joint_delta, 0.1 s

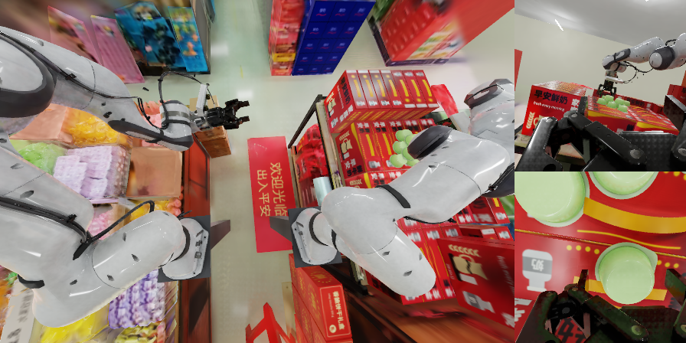R joints -55 74 -22 -40 21 110 9, 359 -984 408, -1 1 -100, 98 18 -1, 88. L joints 32 46 -34 -126 -82 98 -34, 469 -24 558, 1 -97 25, -96 6 26, 88. Camera 75 2 1094, 25 -7 -97, -8 -100 5

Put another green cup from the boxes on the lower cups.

R501497500489506509496460 L500500500500500500500501
